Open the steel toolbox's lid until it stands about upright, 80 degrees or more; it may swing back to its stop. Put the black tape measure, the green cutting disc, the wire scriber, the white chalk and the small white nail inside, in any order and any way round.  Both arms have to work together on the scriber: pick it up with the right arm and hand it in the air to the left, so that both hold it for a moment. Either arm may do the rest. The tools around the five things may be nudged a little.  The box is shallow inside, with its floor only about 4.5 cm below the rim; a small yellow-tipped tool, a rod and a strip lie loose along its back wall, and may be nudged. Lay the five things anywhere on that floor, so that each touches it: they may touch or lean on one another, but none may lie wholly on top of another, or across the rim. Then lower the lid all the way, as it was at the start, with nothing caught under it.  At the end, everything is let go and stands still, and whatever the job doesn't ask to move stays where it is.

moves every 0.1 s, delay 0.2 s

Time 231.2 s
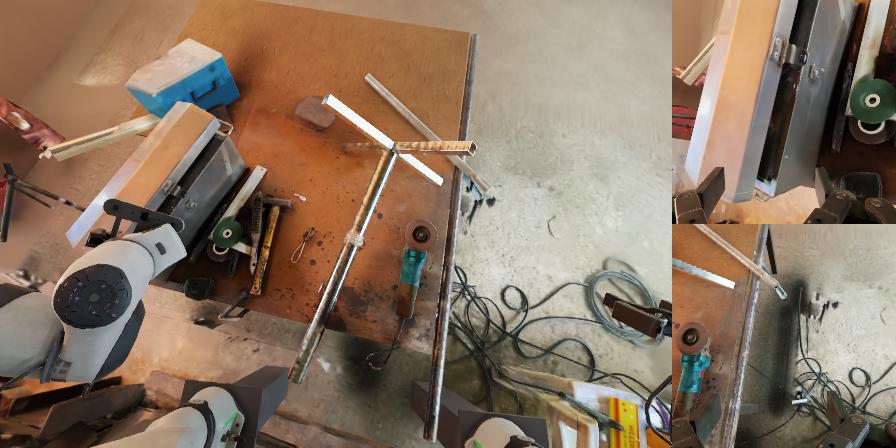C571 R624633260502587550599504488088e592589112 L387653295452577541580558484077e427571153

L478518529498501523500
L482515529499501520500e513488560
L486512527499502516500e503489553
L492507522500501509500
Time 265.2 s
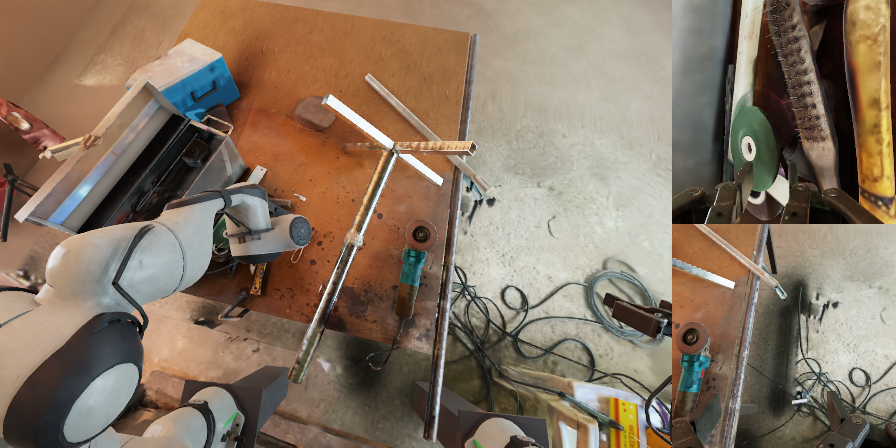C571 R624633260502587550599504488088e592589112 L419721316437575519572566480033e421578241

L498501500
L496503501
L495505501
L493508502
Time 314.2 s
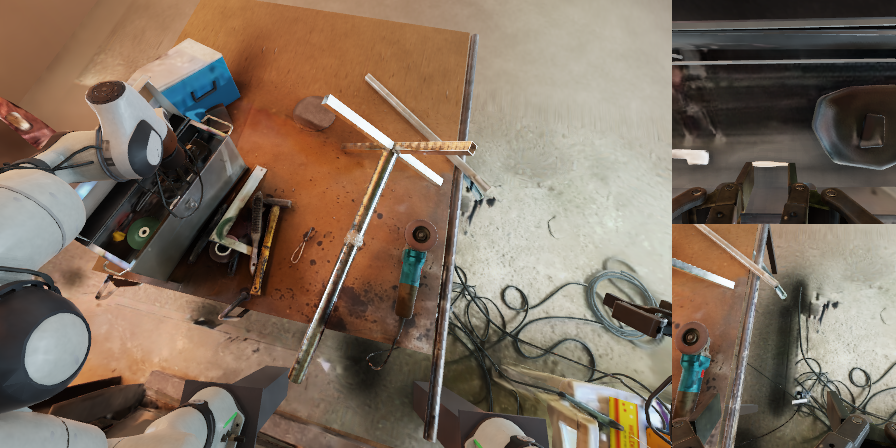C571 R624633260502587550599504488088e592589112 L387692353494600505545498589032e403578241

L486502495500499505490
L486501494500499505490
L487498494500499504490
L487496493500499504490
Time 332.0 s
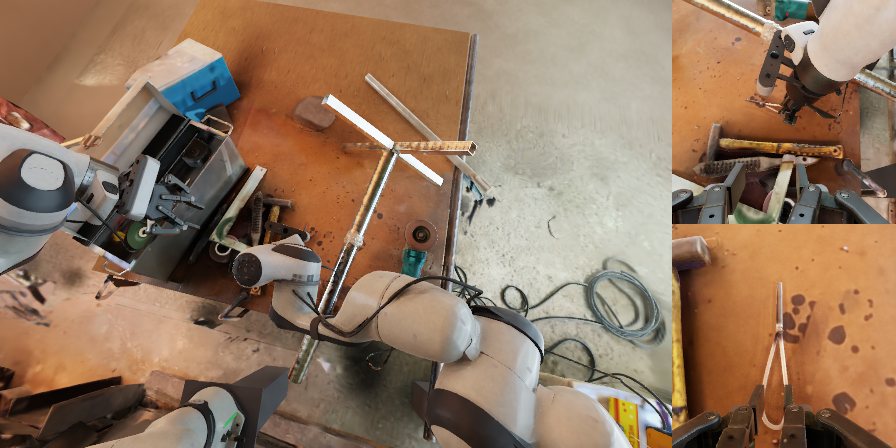C571 R461727306510594533596500472020e552614232 L415661310555584496492500400047e406561203

R513463489501472501490
R513462489501472500490
R513462488501472500490
R512462488501472500490
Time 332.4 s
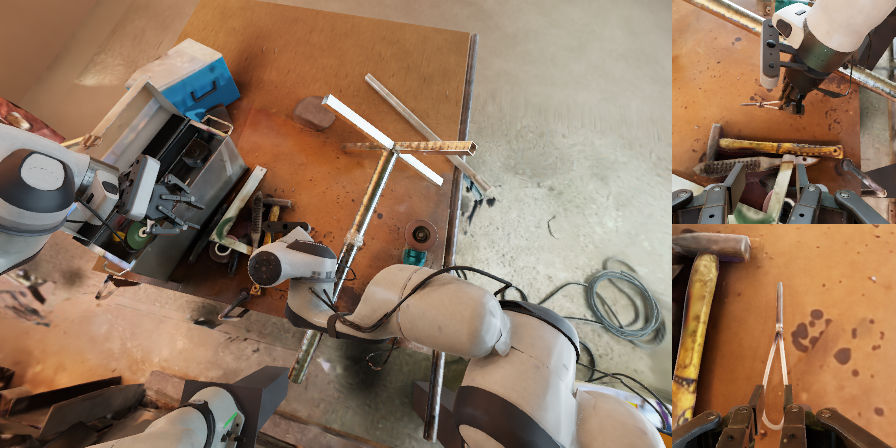C571 R462721306499594534600501500020e559606234 L415661310555584496492500400047e406561203

R512463488502473500490
R512463489502473500490
R512464489502473500490
R512464489502472500490
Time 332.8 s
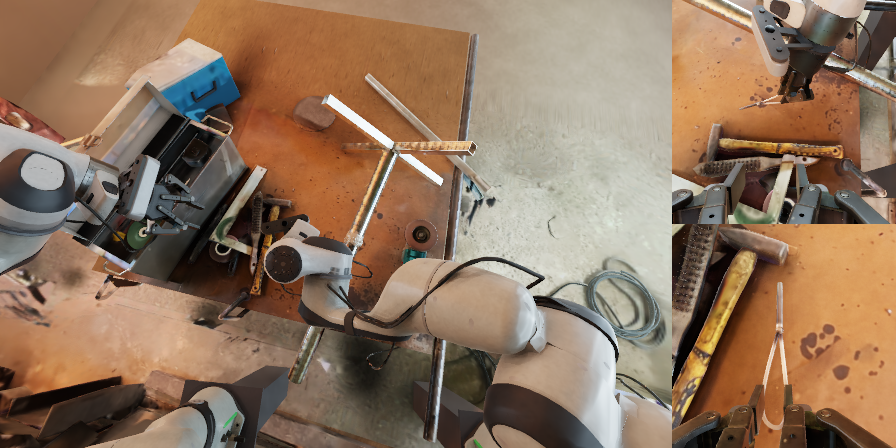C571 R463715305489594532596502528020e566601235 L415661310555584496492500400047e406561203

R512465488501473500490
R512465488501473500490
R511465487500473501490
R510466486500473501490 L508504498
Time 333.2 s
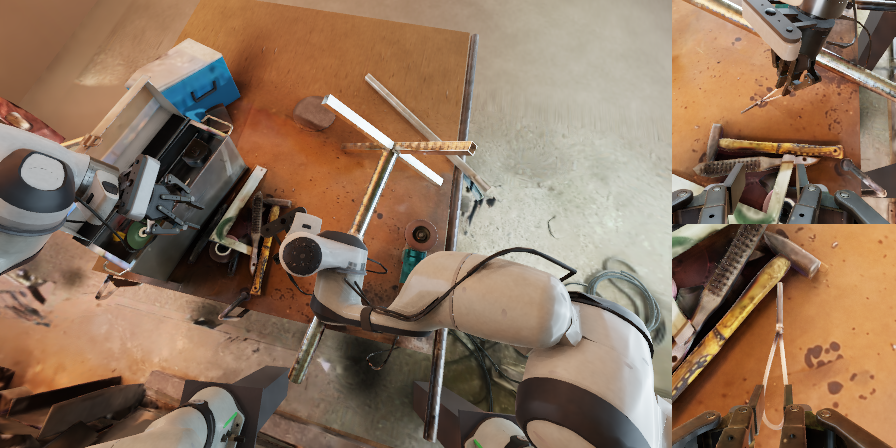C571 R465708305480593530584501555020e573597236 L415661310555584496492500400047e406561203

R510466485499474501490 L516509497500501500500
R510467485499474500490 L527515494
R510467485499474500490 L535519492500502500500
R510468485499473500490 L540521490500502500500
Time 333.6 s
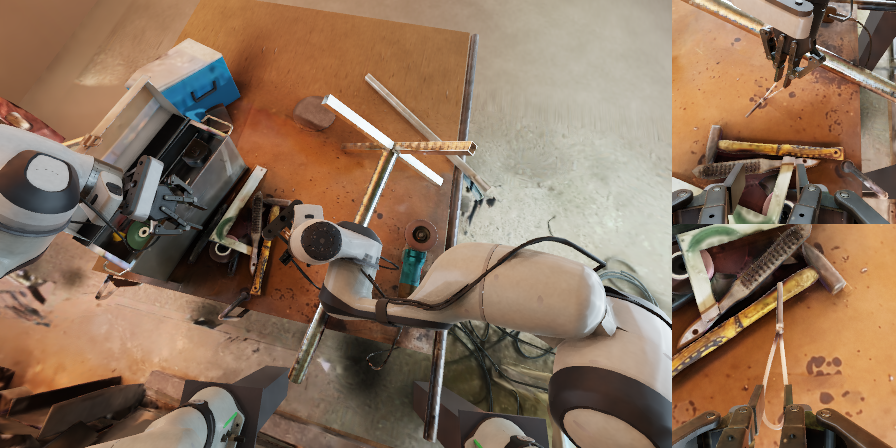C571 R467702305472593524565500576020e581595238 L417663310555583495491500400047e407561203

R509470484499473500490 L542521489500503501500
R508472484498473500490 L542520489
R506474484498473500490 L541520489500502501500
R505475484497473500490 L538520490
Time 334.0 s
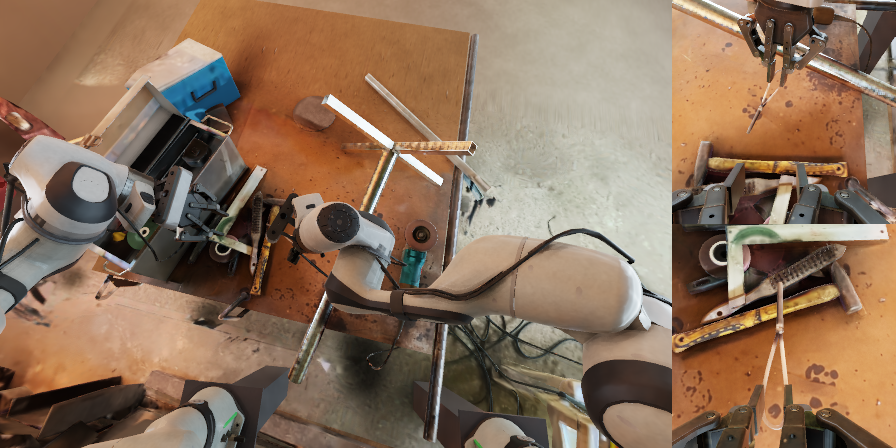C571 R469694304466592517541498591020e588594239 L429670308555583494488500401047e408561204

R503474485497473500490 L535520491499501500500
R500479487497481501490 L529519493
R497483490496489501490 L525519495
R496488490496495501490 L520519498
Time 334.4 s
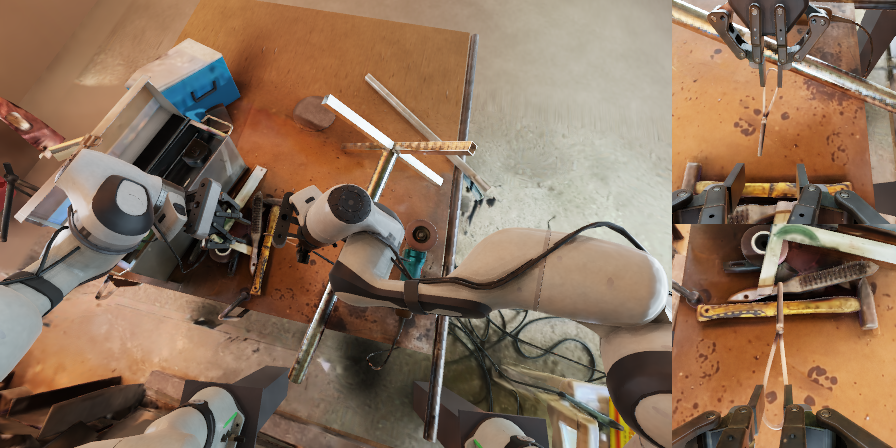C571 R472689303464593508516497599020e594595240 L440676305554584493485501401047e410561204

R496490489496497501490 L517519499
R496490490496498501490 L515518501
R496489490496498501490 L512514502
R497490493497499500490 L510512503
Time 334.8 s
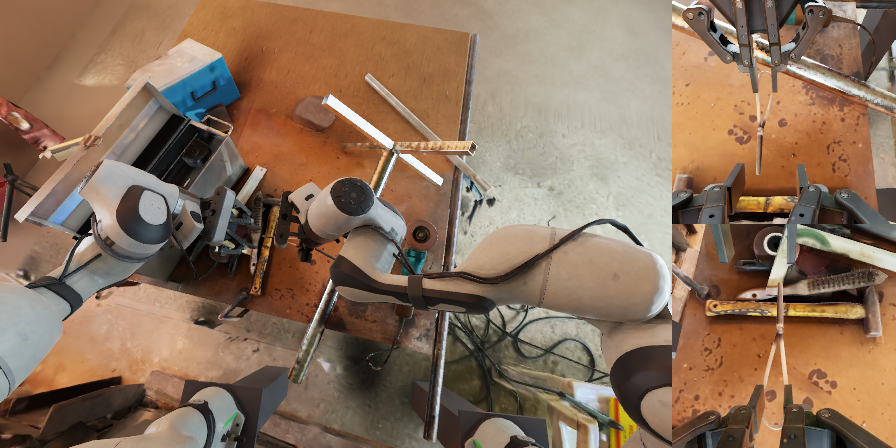C571 R472688302463593506510498600020e595596241 L445681303554584493486501401047e411561204

R499493496 L509511503
R501497499 L510511503
L510512502
R502501500 L511512502
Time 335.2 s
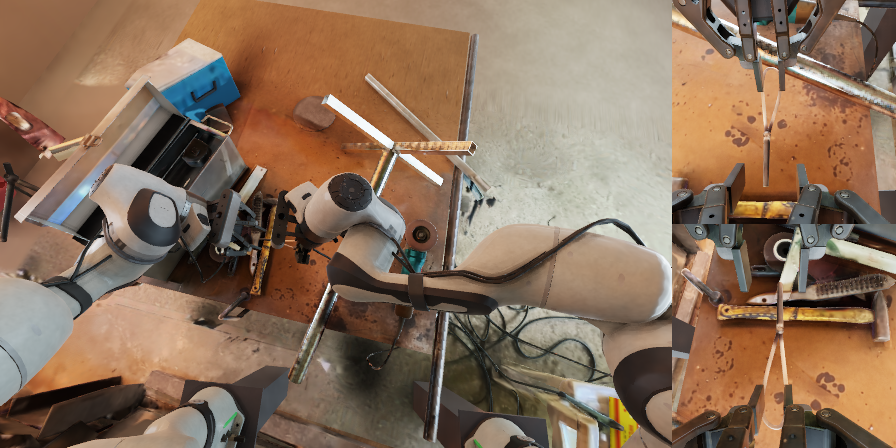C571 R470686300463593503508500600020e595595241 L447684302554584493486500401047e411561206

L510512502
L508509503
L507507503
L505505503
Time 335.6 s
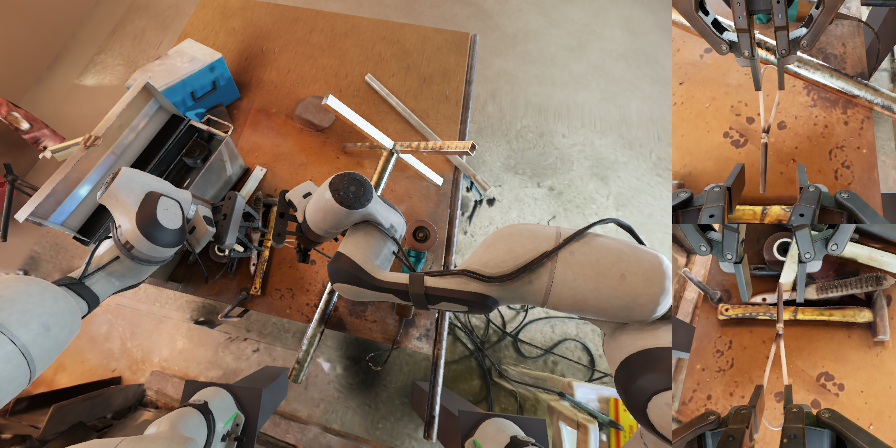C571 R471686300463593502508501600020e596595241 L448686302554584493487500401047e412561207

L505504503
L505503503
L505503503
L505503503
L503503504
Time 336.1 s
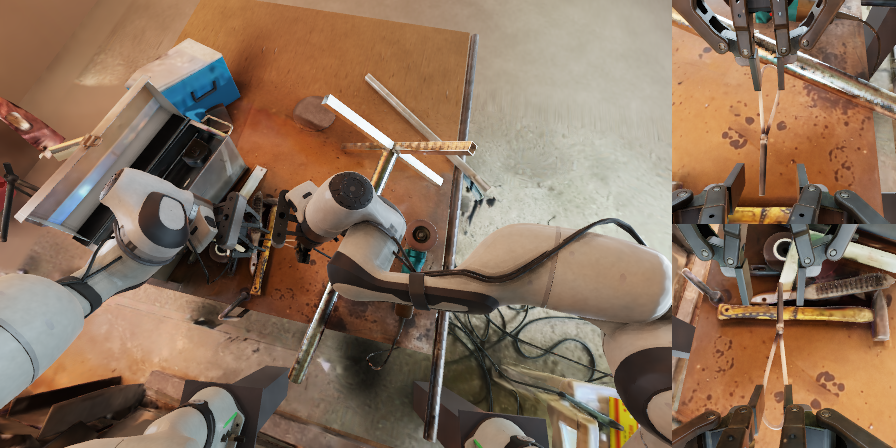C571 R471686300463593502508501600020e596595241 L449687302554584493487500401047e412562208

L501501504
L500499504
L499498504
L499498503
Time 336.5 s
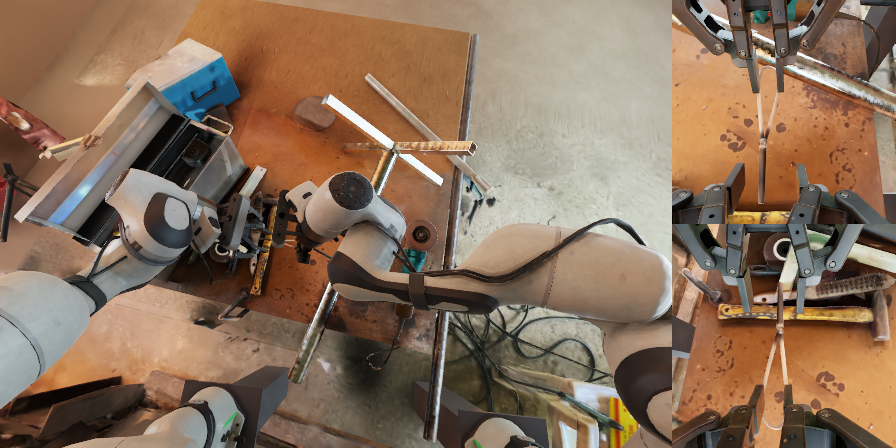C571 R471686300463593502508501600020e596595241 L450688302554584492486500401047e412562209

hold
hold
L501499498
L501499498
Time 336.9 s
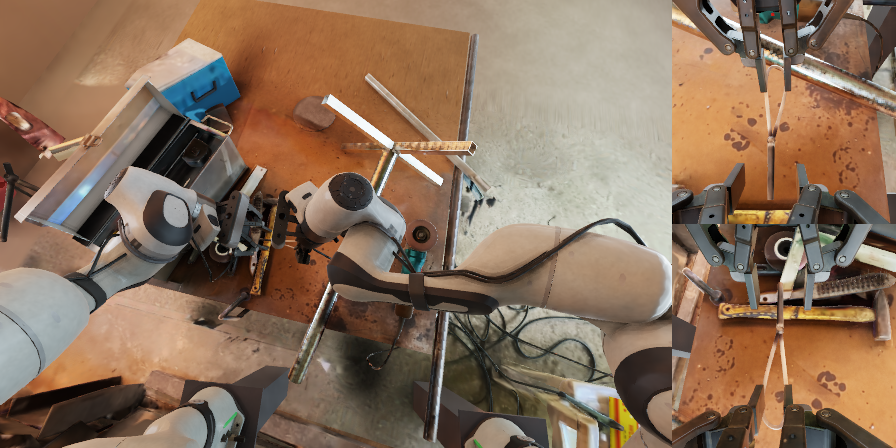C571 R471686300463593502508501600020e596595241 L450688303554584493486500401047e412562209

L501499498
L500499498
L500499498
L500499498
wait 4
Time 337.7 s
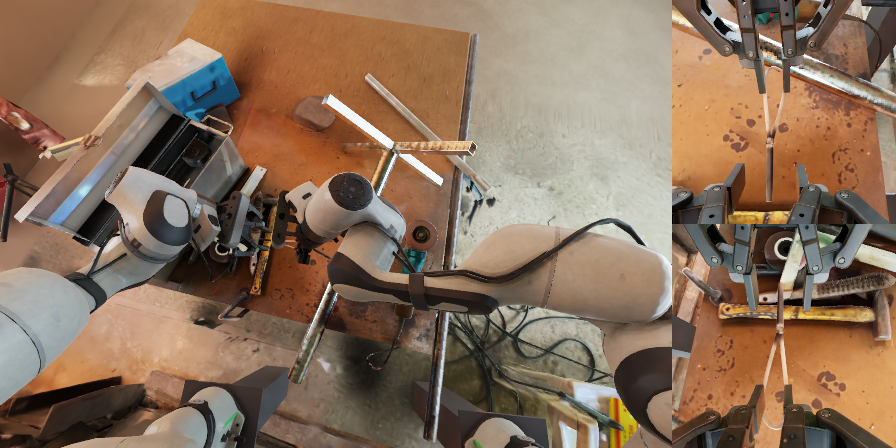C571 R471686300463593502508501600020e596595241 L450688303554584492486500401047e412562209

L499499500500500500460
L499499500500500500460
L499499500500500500460
L500499500501500500470
L500500500501500500486
